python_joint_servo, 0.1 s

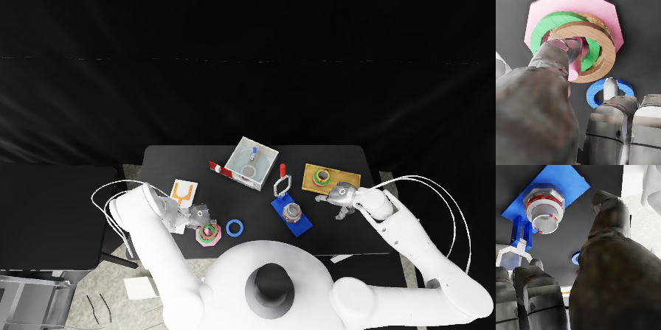R joints 76 -90 15 118 -123 18 31, 345 -272 238, 1 0 -100, -74 -67 0, 84, tips -53 -54 197, -49 -151 196, -18 -80 94, 2 -80 88, 23 -81 82. L joints 125 -28 -96 105 -124 -46 -12, 321 251 75, 12 4 -99, 40 -92 1, 44, tips -44 75 196, -42 126 197, -17 77 97, 3 78 91, 24 78 85. Camera 8 50 1295, 45 1 -90, 0 -100 -1
right.servo_j([1.321, -1.573, 0.257, 2.066, -2.146, 0.306, 0.549])
right.gripper.move(0.084)
right.move_thumb(-0.053, -0.054, 0.197)
right.move_index(-0.049, -0.151, 0.196)
right.move_middle(-0.018, -0.080, 0.094)
right.move_ring(0.002, -0.080, 0.088)
right.move_little(0.023, -0.081, 0.082)
left.servo_j([2.184, -0.490, -1.668, 1.827, -2.165, -0.811, -0.211])
left.gripper.move(0.044)
left.move_thumb(-0.044, 0.075, 0.196)
left.move_index(-0.042, 0.126, 0.197)
left.move_middle(-0.017, 0.077, 0.097)
left.move_ring(0.003, 0.078, 0.091)
left.move_little(0.024, 0.078, 0.085)

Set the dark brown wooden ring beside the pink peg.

right.gripper.move(0.086)
right.move_thumb(-0.052, -0.055, 0.197)
left.servo_j([2.194, -0.500, -1.682, 1.846, -2.190, -0.818, -0.192])
left.gripper.move(0.046)
left.move_thumb(-0.043, 0.075, 0.196)
